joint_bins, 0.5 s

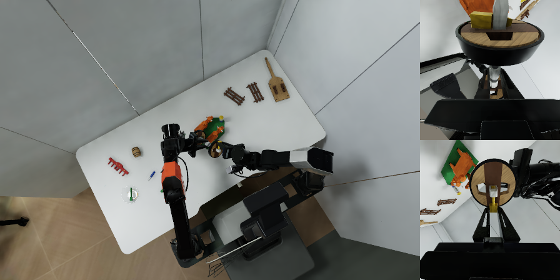R joints 55 102 -64 -4 -28 -119, 327 -15 244, 76 33 -56, 9 80 59, 14. L joints -20 137 -116 55 -60 -60, 372 37 174, -23 -85 -47, 65 -49 57, 20. Camera 119 148 1462, 20 -10 -98, -46 -89 0

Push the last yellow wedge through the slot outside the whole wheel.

131 129 131 126 125 130 0 128 128 128 129 128 129 0
